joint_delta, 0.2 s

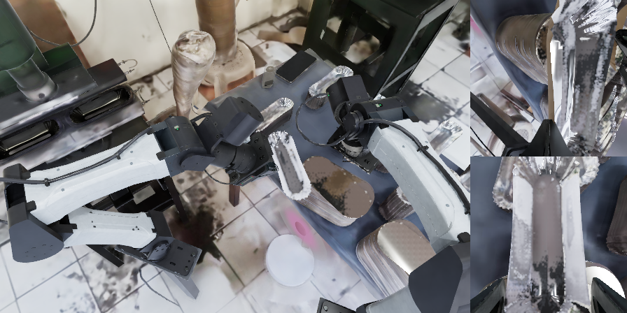R joints 34 94 88 -68 26 54, 336 -127 203, 45 -23 -86, -42 -91 2, 63. L joints -42 58 57 -43 9 -80, 207 41 231, 42 -58 -70, 39 -58 72, 0. Camera -120 1 790, 49 19 -85, 36 -93 0

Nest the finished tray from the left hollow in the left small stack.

R451497388656630539487 L503505494448484479499
